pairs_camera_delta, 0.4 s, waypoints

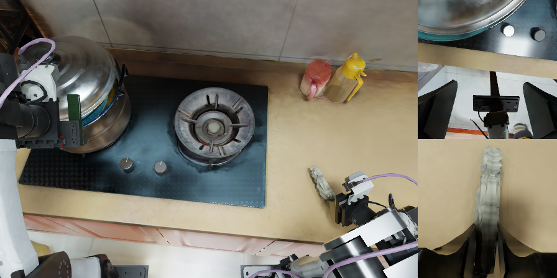R 356 175 875, -36 -46 82, 91 -37 19, 25. L -314 -1 648, 0 -4 100, 100 -3 -1, 87. Camera 895, 0 -44 -90

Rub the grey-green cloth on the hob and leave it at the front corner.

R: position x=+2 y=-28 z=-55 rotation rx=-0.2 ry=+0.2 rz=-0.1 grip=-25
